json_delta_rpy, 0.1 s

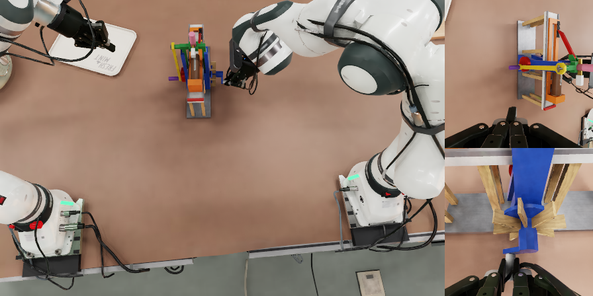R 415 -92 43, 4 58 -82, 100 -7 0, 13. L 417 257 286, -4 -57 -82, -6 -82 57, 0. Camera -210 -24 1088, 33 -2 -94, -9 -100 -1

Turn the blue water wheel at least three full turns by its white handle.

{"right": {"position": {"x": -0.5, "y": 0.1, "z": 2.6}, "grip": 0.00}}
